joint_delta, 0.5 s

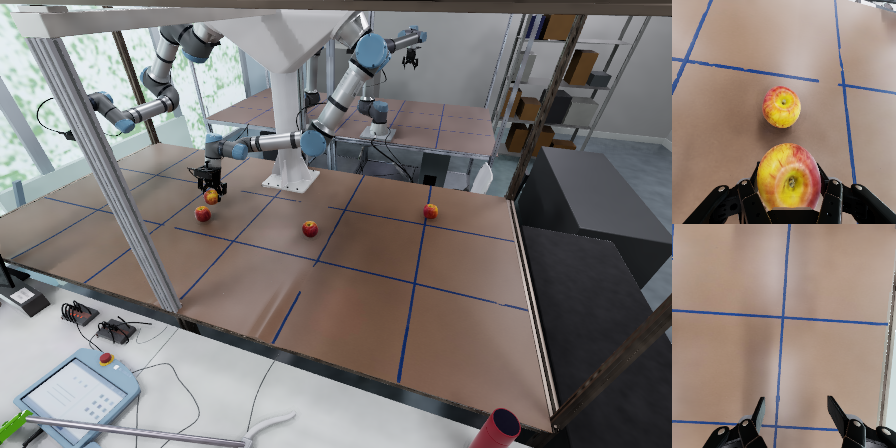R joints 90 -97 98 -90 131 -4, 442 -835 209, 0 -5 -100, 8 -100 5, 87. L joints -16 -167 -49 -108 -87 -85, 401 -251 57, 27 -11 -96, 6 -99 13, 77. Camera 1492 742 899, -77 -24 -60, -30 95 1

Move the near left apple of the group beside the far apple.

R500500500500500500501 L491447615437492505476
